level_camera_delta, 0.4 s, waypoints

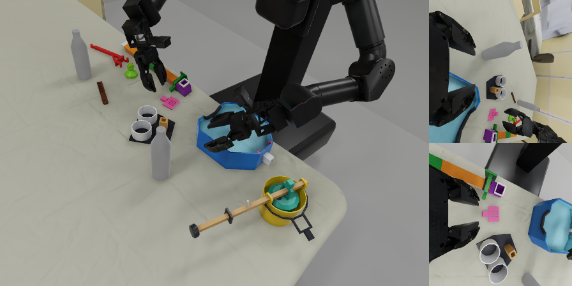R -129 805 1060, 37 91 -19, -46 0 -89, 48. L 59 744 732, -82 57 8, 11 3 99, 82. Camera 865, 9 72 69, 99 -13 0

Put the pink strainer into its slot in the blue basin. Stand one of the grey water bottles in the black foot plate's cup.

R503507497499500500501 L391500427502468509499
